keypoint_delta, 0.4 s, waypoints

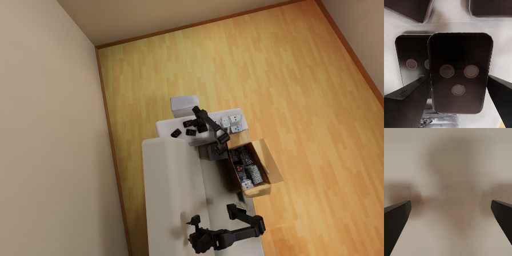R -18 1044 -419, -76 64 -11, -14 0 99, 86. L 86 1285 347, 3 100 -1, -28 2 96, 56. Camera 1329, 0 97 23, 100 0 0

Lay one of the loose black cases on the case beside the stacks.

R500500500500500500500500500 L518515456512499462489500540
